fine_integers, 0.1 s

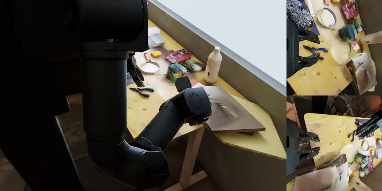R 290 -125 50, 9 49 -87, 98 -18 0, 21. L 284 178 43, 42 -20 -89, -41 -91 1, 45. Camera -119 -624 783, 33 66 -68, 89 -45 0
29009,-12539,5047,-21094,-17646,-5617,2119,28432,17797,4263,28860,-6204,7067,4486

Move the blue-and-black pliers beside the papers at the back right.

29018,-12542,5046,-21107,-17648,-5633,2017,26309,18631,3983,27430,-9498,6727,4412
